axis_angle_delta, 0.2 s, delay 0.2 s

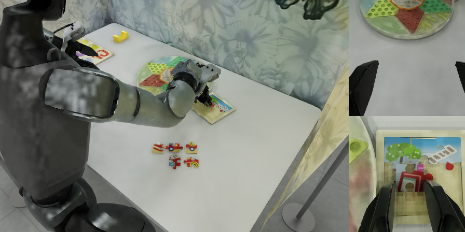R 400 -118 23, 53 -13 -83, -23 -97 1, 28. L 234 187 127, 65 -48 -58, -59 -81 1, 81. Camera -156 -451 579, 55 46 -70, 64 -77 0

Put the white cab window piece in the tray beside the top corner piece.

right position: 0.0 0.2 -0.2; rotation: 0.19 -0.82 0.54 0.2; gripper: 2.3
left position: 0.0 0.0 0.0; gripper: 8.2
